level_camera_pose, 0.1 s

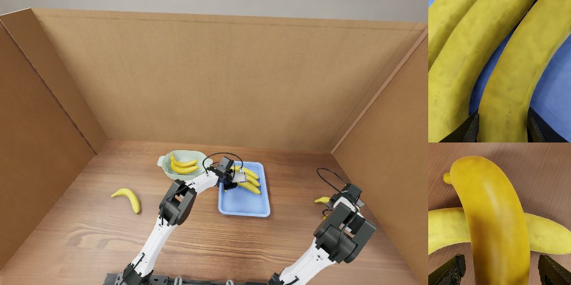R 636 846 340, 56 82 14, 35 -7 -94, 58. L 142 875 522, 60 77 24, 10 23 -97, 33. Camera 901, 1 72 69, 100 -2 0
R659711335556582514535493406058 L535719381560577524510523403033

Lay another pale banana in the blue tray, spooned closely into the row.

R659712335556582514535493407054 L536718381559577525510523403000
